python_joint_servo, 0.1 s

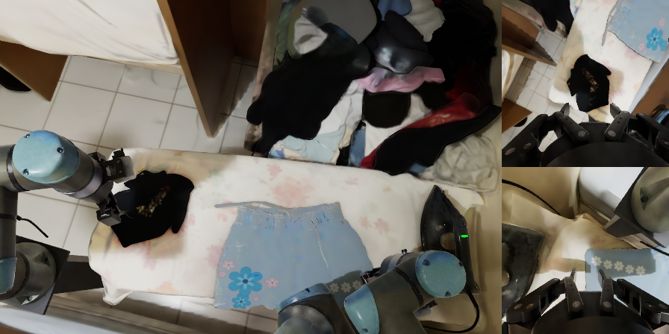R joints 45 -119 156 -129 -90 -78, 240 -448 45, 0 0 -100, -55 83 0, 50. L joints 23 -116 135 -109 -90 -190, 235 190 164, 0 1 -100, -83 -56 -1, 88. Camera 161 -147 984, 26 7 -96, 27 -96 0
right.servo_j([0.780, -2.073, 2.728, -2.243, -1.572, -1.364])
right.gripper.move(0.050)
left.servo_j([0.409, -2.030, 2.354, -1.895, -1.566, -3.316])
left.gripper.move(0.088)

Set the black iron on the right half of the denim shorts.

right.servo_j([0.784, -2.103, 2.705, -2.188, -1.573, -1.361])
right.gripper.move(0.073)
left.gripper.move(0.087)
